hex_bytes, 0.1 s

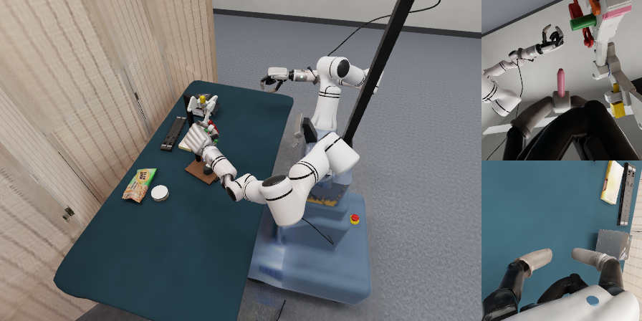R 128 815 1162, -54 82 -18, -84 -53 11, 24, tips 14 95 118, 4 119 150, -8 77 94, -25 82 78, -43 76 77. L -115 686 735, 47 11 88, -82 -31 48, 17, tips 17 96 113, 44 112 140, 34 76 79, 51 74 70, 61 81 51. Camera 1053, 0 76 64, 100 0 0

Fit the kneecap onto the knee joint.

800800800800800800B3580080080080080080080080080080080080080080080080187080175278F7B0FFF800800800800800800800800800800800800800800800
